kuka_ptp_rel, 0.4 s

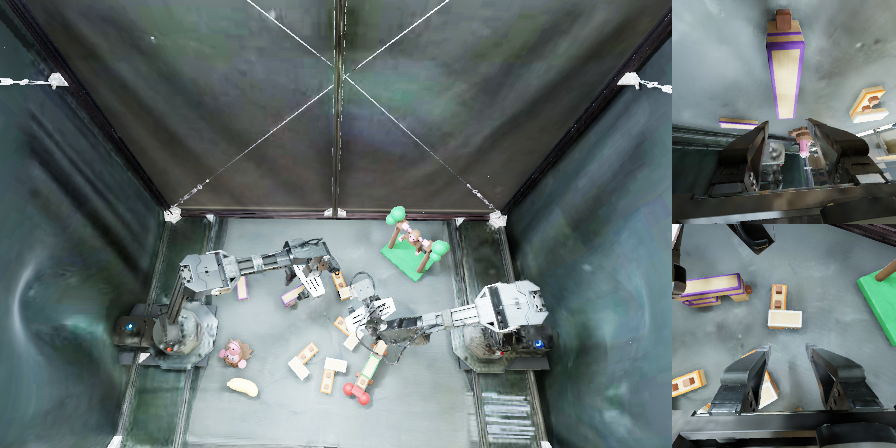R joints 5 7 30 -51 50 105, 88 -77 81, 58 27 -77, 42 -91 0, 46. L joints 23 28 -7 -5 96 -10, 123 130 80, -25 41 -88, -85 -53 0, 51. Camera -223 8 1241, 45 -1 -89, 1 -100 2

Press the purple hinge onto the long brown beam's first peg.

R: GRIP(46.2)
L: PTP_REL {A1 0.08, A2 -0.04, A3 0.06, A4 0.04, A5 0.03, A6 0.08}
L: GRIP(51.7)
